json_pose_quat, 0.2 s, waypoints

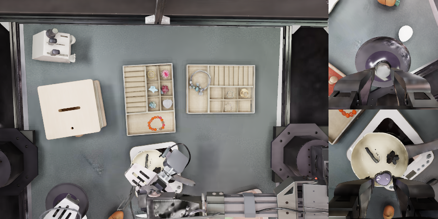R -44 31 109, -5 3 -100, -64 -77 1, 29. L -108 255 147, 0 1 -100, -82 57 1, 25. Camera 211 39 868, -7 -7 -99, -1 -100 7
{"right": {"position": [-0.044, 0.031, 0.109], "rotation": [0.007, -0.940, 0.340, 0.030], "gripper": 0.029}, "left": {"position": [-0.108, 0.255, 0.147], "rotation": [0.001, -0.463, 0.886, 0.006], "gripper": 0.025}}

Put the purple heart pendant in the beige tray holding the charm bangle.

{"right": {"position": [-0.007, 0.002, 0.102], "rotation": [0.000, -0.952, 0.305, 0.030], "gripper": 0.000}, "left": {"gripper": 0.000}}
